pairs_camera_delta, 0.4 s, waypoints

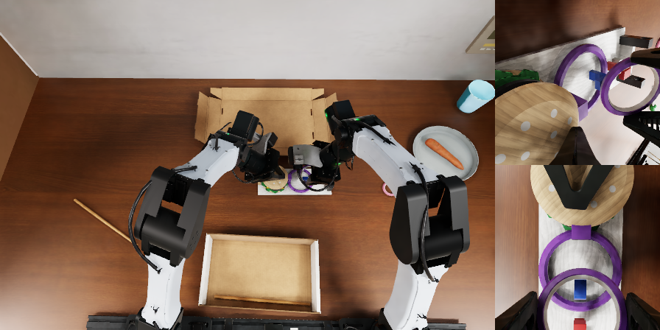R 168 22 876, -38 39 84, 0 -91 42, 59. L 92 28 879, 73 34 59, 68 -28 -68, 0. Camera 868, -1 -42 -91

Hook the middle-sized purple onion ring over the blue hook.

R: position x=-1 y=+8 z=+13 rotation rx=-0.2 ry=-0.1 rz=+0.0 grip=-7 | L: position x=-10 y=+2 z=+11 rotation rx=+0.0 ry=-2.9 rz=-0.3
